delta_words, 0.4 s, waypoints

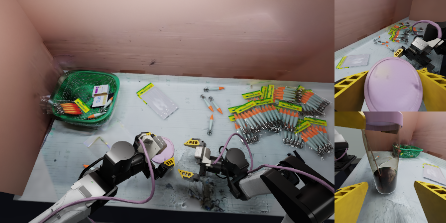R 62 711 217, -95 12 27, 26 -10 96, 94. L -16 615 216, 72 43 55, 60 1 -80, 87. Camera 804, 0 86 50, 100 0 0

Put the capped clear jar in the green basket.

R right 24 near 10 tipnear 2 cw 3 open 1 L right 5 up 68 away 13 tipnear 1 ccw 3 tipleft 3 close 16
